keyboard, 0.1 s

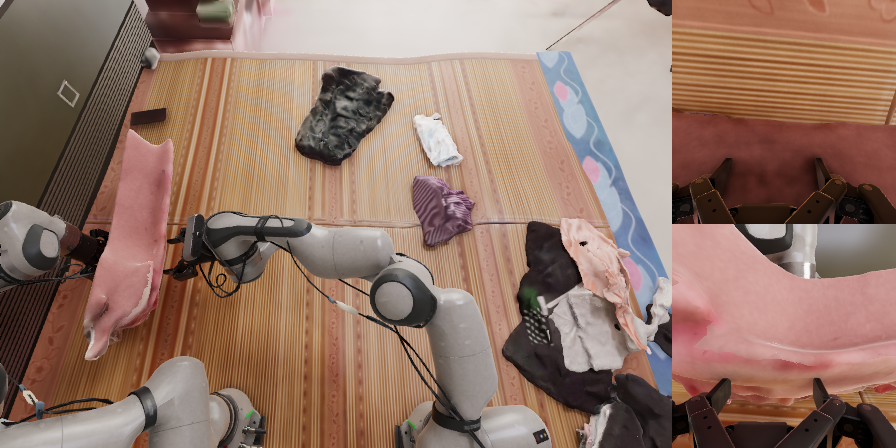R -468 925 346, -95 31 -7, -7 2 100, 89. L -673 1035 368, 21 98 2, -10 0 100, 89. Camera 1134, 1 90 44, 100 -2 0

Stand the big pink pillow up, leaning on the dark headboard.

R> x1 L> x1
